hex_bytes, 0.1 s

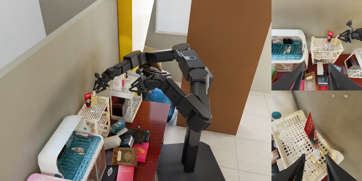R -289 1028 1500, -63 57 -54, -65 1 76, 38. L -23 824 1237, -88 42 22, 24 0 97, 46. Camera 1459, 0 56 83, 100 0 0

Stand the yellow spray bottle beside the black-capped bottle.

7FB8048268008008009B8800800800800800800887
